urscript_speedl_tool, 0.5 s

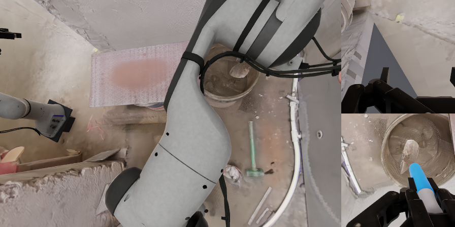R 153 580 287, -3 99 11, -95 -6 31, 23. L -914 652 532, 19 88 44, -92 1 39, 89. Camera 1168, -20 97 16, 98 20 0

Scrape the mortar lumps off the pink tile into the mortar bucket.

speedl(in_tool([-0.011, -0.050, -0.002, -0.11, 0.04, 0.10]), a=5) # right
rq_move(254) # right
speedl(in_tool([0.000, 0.000, 0.000, 0.00, 0.00, 0.00]), a=5) # left
rq_move(0) # left
